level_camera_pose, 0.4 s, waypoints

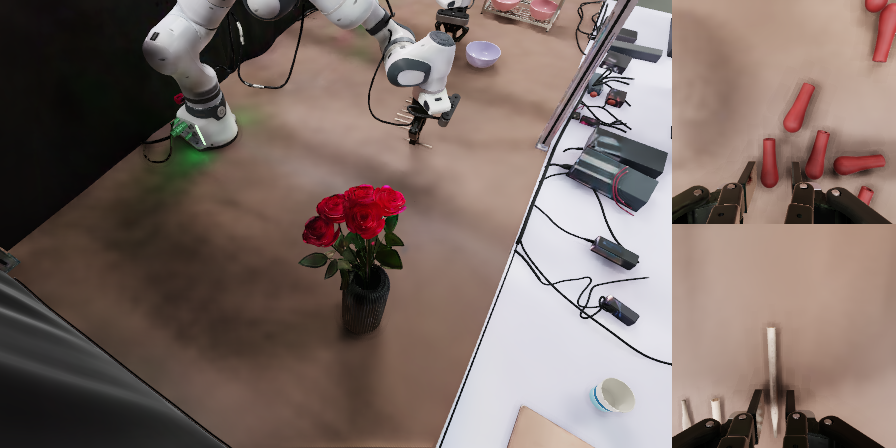R 262 849 925, -2 100 3, -45 1 -89, 21. L 468 853 1491, -1 100 -1, -92 -1 38, 32. Camera 869, 0 83 56, 100 0 0
R565712481498600503455501411021 L617713623499600499408499538032

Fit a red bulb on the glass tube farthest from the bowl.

R568715480500600500456500410021 L618715622500600500408500539032
